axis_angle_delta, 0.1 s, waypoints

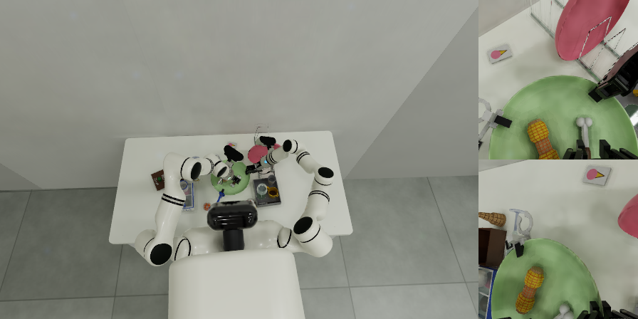R 421 -95 114, 7 56 -82, 15 -82 -55, 5. L 378 -23 154, 24 -21 -95, -67 -74 0, 21. Camera -187 -10 1438, 46 -3 -89, -9 -100 -1

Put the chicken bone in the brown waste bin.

right position: 0.0 0.0 0.0; rotation: -0.38 0.37 -0.85 0.2; gripper: 0.0
left position: 0.3 -0.2 -0.7; rotation: -1.00 0.07 -0.07 0.2; gripper: 2.0
